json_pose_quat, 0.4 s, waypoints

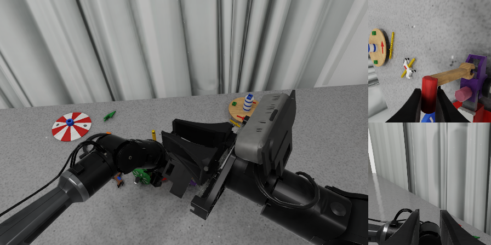R 207 -42 399, 60 80 2, 80 -60 -5, 19. L 361 -70 118, 40 -60 -69, -53 47 -71, 12. Camera 2 -30 654, 66 -7 -75, -10 -99 0
{"right": {"position": [0.207, -0.042, 0.399], "rotation": [0.333, -0.633, -0.296, -0.633], "gripper": 0.019}, "left": {"position": [0.361, -0.070, 0.118], "rotation": [0.082, -0.345, 0.853, -0.383], "gripper": 0.012}}

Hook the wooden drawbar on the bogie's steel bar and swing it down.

{"right": {"position": [0.206, -0.042, 0.399]}, "left": {"position": [0.360, -0.071, 0.112], "rotation": [0.083, -0.344, 0.854, -0.382], "gripper": 0.000}}
